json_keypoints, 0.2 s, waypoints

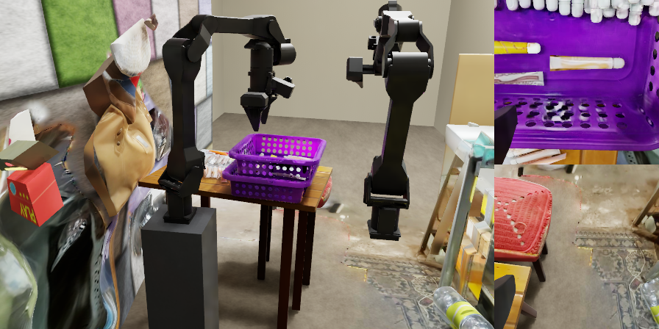R 353 -234 269, 74 0 -67, 0 -100 0, 86. L 220 75 182, -2 1 -100, -100 8 2, 85. Camera -917 -84 456, 93 16 -32, 17 -99 0
{"right": {"points": [264.4, -234.5, 349.5, 353.0, -181.0, 268.9, 353.2, -287.0, 268.5]}, "left": {"points": [221.6, 74.2, 301.6, 167.4, 79.7, 182.4, 272.2, 70.8, 180.7]}}

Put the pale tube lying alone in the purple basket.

{"done": true}
